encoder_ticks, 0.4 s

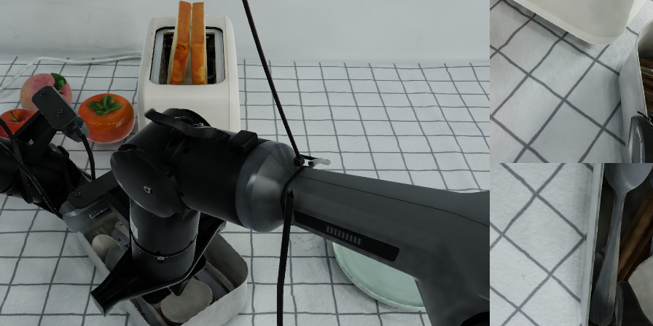R joints 52 132 -113 -3 63 12, 317 105 52, 14 12 -98, 69 -72 1, 18. L joints 3 115 -69 -65 39 104, 452 199 56, 41 -53 -74, -79 -62 1, 2. Camera 12 30 520, 73 -2 -68, -1 -100 2
2640,3554,761,2010,2766,2182,18,2088,3358,1263,1309,2493,3232,2

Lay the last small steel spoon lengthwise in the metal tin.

2617,3321,979,1961,2627,2255,18,2088,3358,1263,1309,2493,3232,0
